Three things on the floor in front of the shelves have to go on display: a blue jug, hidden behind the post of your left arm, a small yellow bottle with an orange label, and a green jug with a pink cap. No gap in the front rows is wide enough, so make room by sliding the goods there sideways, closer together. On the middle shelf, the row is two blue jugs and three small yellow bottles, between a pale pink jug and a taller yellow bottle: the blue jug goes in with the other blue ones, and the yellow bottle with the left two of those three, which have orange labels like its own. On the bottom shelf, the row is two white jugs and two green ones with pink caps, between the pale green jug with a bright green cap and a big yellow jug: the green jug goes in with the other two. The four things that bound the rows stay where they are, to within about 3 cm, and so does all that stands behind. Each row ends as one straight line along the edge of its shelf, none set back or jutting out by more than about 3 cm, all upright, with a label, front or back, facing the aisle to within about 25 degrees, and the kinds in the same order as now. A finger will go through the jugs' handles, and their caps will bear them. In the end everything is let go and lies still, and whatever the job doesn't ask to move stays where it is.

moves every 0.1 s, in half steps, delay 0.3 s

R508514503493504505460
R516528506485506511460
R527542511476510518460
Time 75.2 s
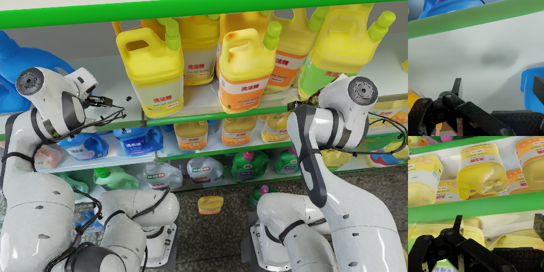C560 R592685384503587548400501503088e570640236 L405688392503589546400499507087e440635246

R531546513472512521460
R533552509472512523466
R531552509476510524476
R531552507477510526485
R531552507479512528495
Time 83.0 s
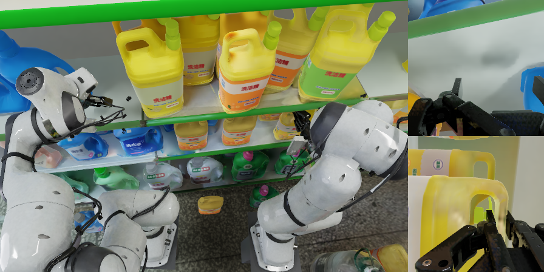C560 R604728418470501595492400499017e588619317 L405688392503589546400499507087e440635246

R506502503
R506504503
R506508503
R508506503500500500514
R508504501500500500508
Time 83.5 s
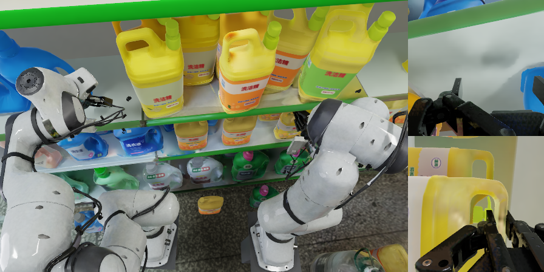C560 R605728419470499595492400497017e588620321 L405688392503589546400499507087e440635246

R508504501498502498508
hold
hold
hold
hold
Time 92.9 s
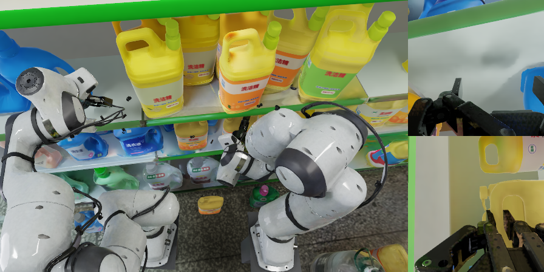C560 R553728411534504594498600496017e563617309 L405688391503589546400499507087e440635246

R500496502
hold
R500492502504498504490
R500486502507494509490
R504480500509492511490
R508474501511492511490
R520474504508496505490
R531482507
R550488507
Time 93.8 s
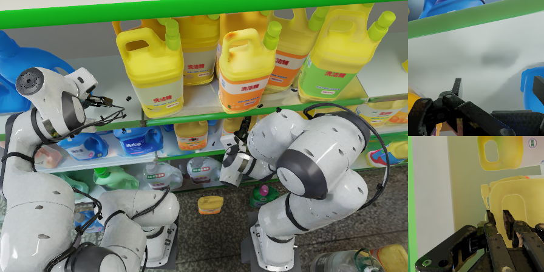C560 R553727412530502595491600500017e564617308 L405688392503589546400499507087e440635246

R557486510504502500490
R561488510
R559488510
R555488509
R553488509
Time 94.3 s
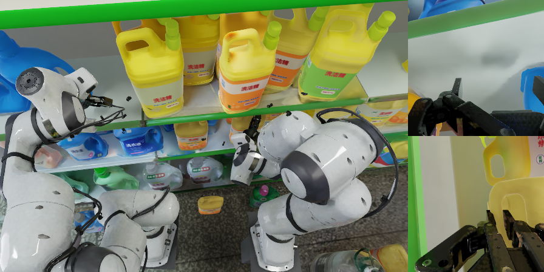C560 R565726413530501595491600502017e567616305 L405688392503589546400499507087e440635246

R535488507
R525492506
R522492504502500502490
R526492504
R522496504
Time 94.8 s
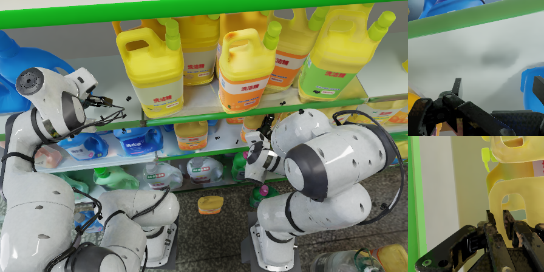C560 R577726415530501595491600502017e570616304 L405688392503589546400499507087e440635246

R512498503
R506498503
R506500503
R502500504
R500502504
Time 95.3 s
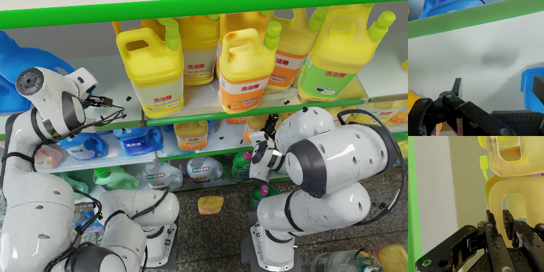C560 R582727415530502595490600501017e571616306 L405688392503589546400499507087e440635246

R500500504
R500502502
R500500500500502502514
R500498500500502502508
R500498500500502502508
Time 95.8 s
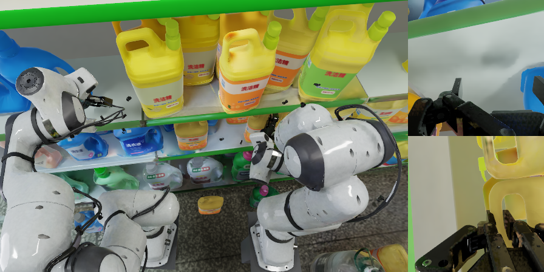C560 R582728416530500595491600503017e571616309 L405688392503589546400499507087e440635246

R498504496
R498504496
R498504496
R498504496
R498504498
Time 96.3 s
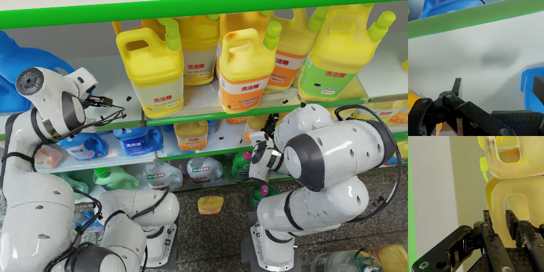C560 R582727416531500595490599503025e571616309 L405688392503589546400499507087e440635246

R498504498
R500504498
R500504498
R502504498
hold
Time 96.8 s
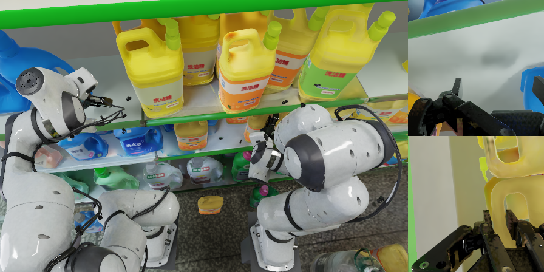C560 R582728416531500595490599503025e571616308 L405688392503589546400499507087e440635246

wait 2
R499500488494506495500
R497498474489514491500
R482494458485522491507
R477494450483526492507
R469500451482526494506
R462502458484524494500
R449508463488518497500
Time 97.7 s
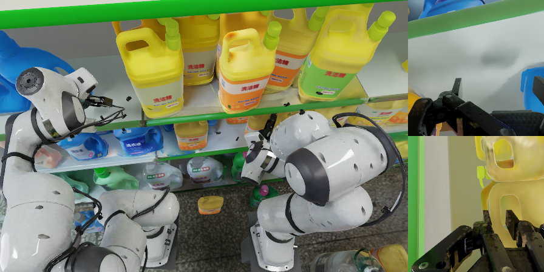C560 R581728409542507590495600495029e569616302 L405688392503589546400499507087e440635246

R443510466490510497500
R441510470492502497500
R438508476496498500500
R433506484498494500500
R433506488498490500500
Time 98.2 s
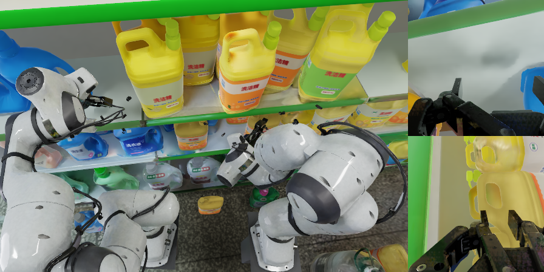C560 R569729399555516582497598483032e567616296 L405688392503589546400499507087e440635246

R433504489498488500500
R433502489500488500500
R431502491500486500500
R432502493502484500500
R434502494502482502500
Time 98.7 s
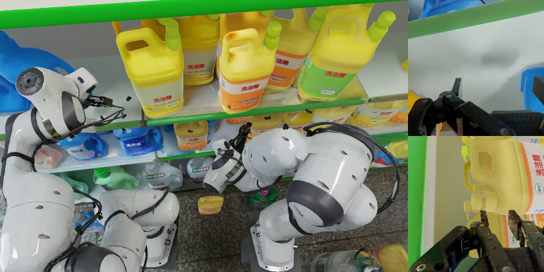C560 R551731395548518586498598480032e564616297 L405688392503589546400499507087e440635246

R432502493502482502500
R430500493502482502500
R430500493504482502500
R432498493504482502500
R432500493504482502500
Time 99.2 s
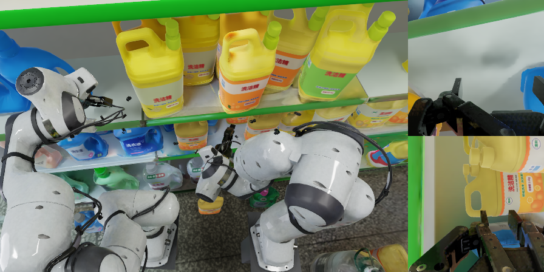C560 R533731393534518592500598481032e561616298 L405688392503589546400499507087e440635246

R430498493504480502500
R431498491504480502500
R433496491504480502500
R431494491504480502500
R431496489504480502500
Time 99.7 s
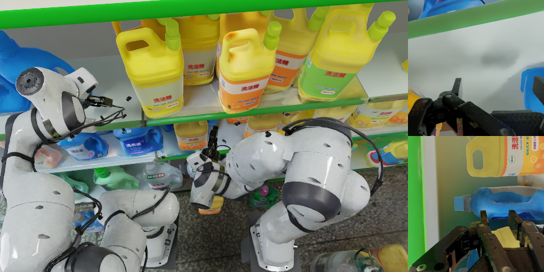C560 R515730391517516597501599484032e559617300 L405688392503589546400499507087e440635246

R435496490504482502500
R460498494504490502500
R468498497504490502500
R462498494502488502500
R461498492502490502500
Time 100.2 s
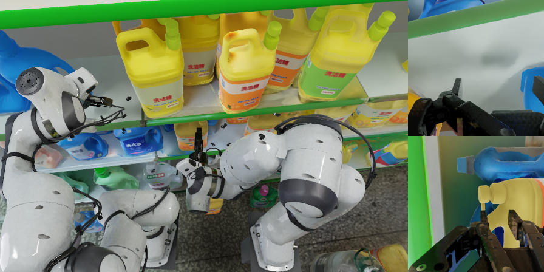C560 R498729388500513599502599487032e556618303 L405688392503589546400499507087e440635246

R470498495502494500500
R476500496502494500500
R480500496502494502500
R482498496502494502500
R484500496
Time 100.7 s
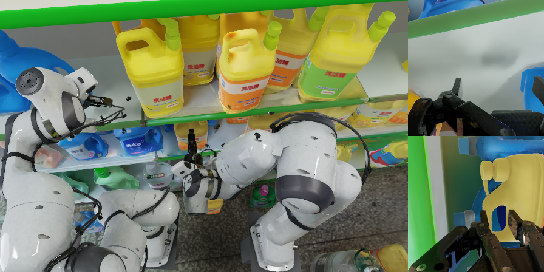C560 R490728387492511599502599489032e555618305 L405688392503589546400499507087e440635246

R484500498500496500500
R482500496500494500500
R486498499
R494498499
hold
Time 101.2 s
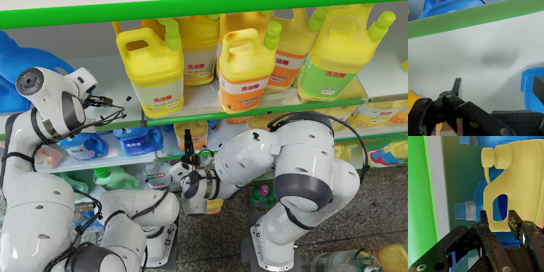C560 R485728386488510599501599490032e554619305 L405688392503589546400499507087e440635246

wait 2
R496500518502502500500
R492498537504506502500
R489502553504508502500
R487506549504508500500
R490502539504506500500
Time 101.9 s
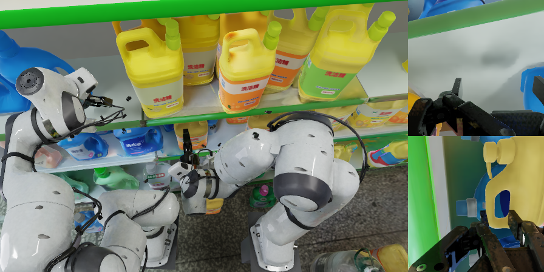C560 R484727386487510599501600490032e554619306 L405688392503589546400499507087e440635246

R494500522
R498500520502502500500
R500502518
R498504522502502500500
R498504520
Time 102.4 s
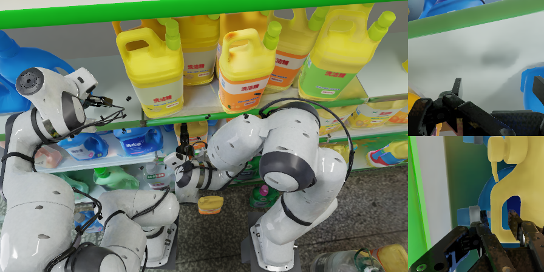C560 R482728397493506600499600494032e550622316 L405688392503589546400499507087e440635246

R499502514502502500500
R499502512
R499502514504502500500
R499502512
R499504508
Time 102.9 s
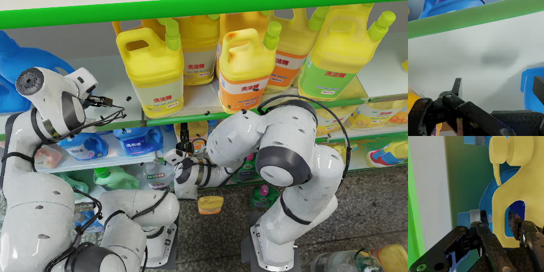C560 R482728401494505600499600495032e549623319 L405688392503589546400499507087e440635246

R498502504
R500498504502500500468
R500500504500500500468
R500502502500500500470
R498498502502500500480
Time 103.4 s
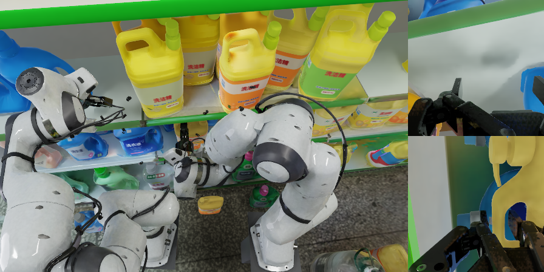C560 R482728403495504600499600496031e548625321 L405688392503589546400499507087e440635246

R498498502502500500483
R498498502502500500483
R498498502500500500483
hold
hold
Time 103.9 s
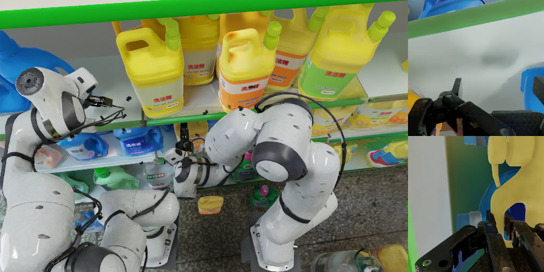C560 R482729403495503600499600497017e547625322 L405688392503589546400499507087e440635246

R500492502502502496490
R500486500507506491490
R506480501509508487490
R510474499511508487490
R524472504509506493490
R534474505506502499490
R554476507
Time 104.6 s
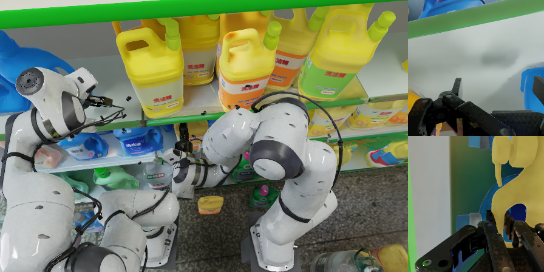C560 R483728403499501600506600499017e546626322 L405688392503589546400499507087e440635246

R566478508
R571478511
R567480511
R563480510504502498490
R565480510
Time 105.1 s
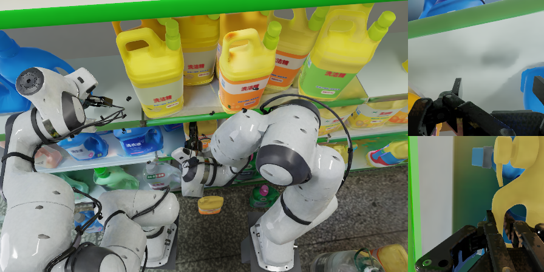C560 R495727404500500600507600500017e550623318 L405688392503589546400499507087e440635246

R567480511
R567480511
R567480511
R557480510
R537480508
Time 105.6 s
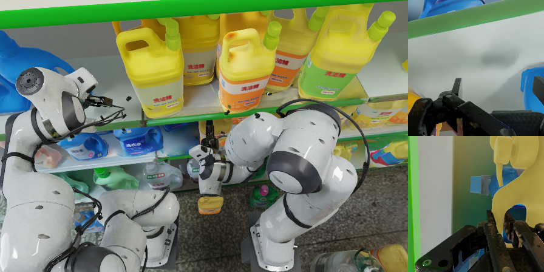C560 R512727407501501600507600499017e556619313 L405688392503589546400499507087e440635246

R529482507
R527484507
R529486507
R524488504
R514488503
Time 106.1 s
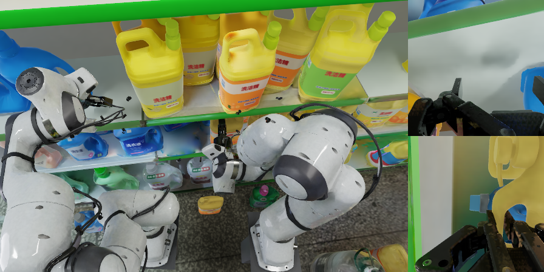C560 R524727408501501600507600499017e560618309 L405688392503589546400499507087e440635246

R508488505506500501490
R508492505
R504498504
R502502502
R504504502
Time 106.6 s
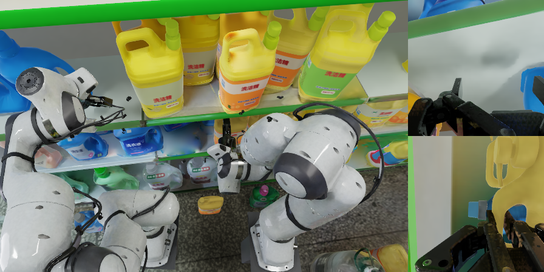C560 R528728408501500600507600500017e561618309 L405688392503589546400499507087e440635246

R504506500
R504504500500502498514
R504502500500502498508
R504502498498502498508
R504504498
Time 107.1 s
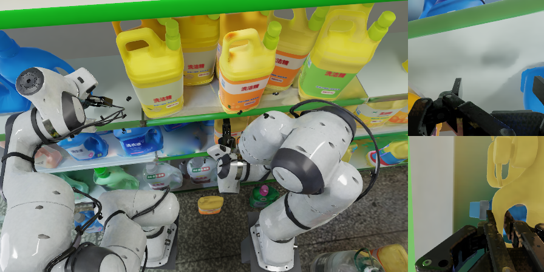C560 R528728409501498600507600502017e560618312 L405688392503589546400499507087e440635246

R504506496
R504504496
R506506497
R504504498
hold
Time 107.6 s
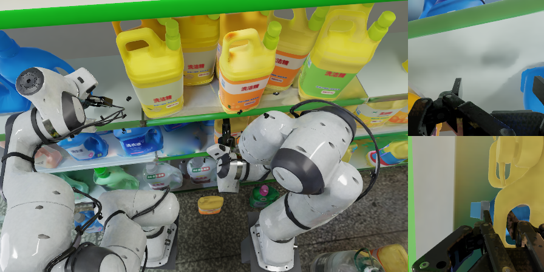C560 R528728409501498600507600502024e560618312 L405688392503589546400499507087e440635246

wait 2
R502496482493504505500
R501494464489508511500
R494488441485508515508
R491492431483510514508
R478496436483506506516
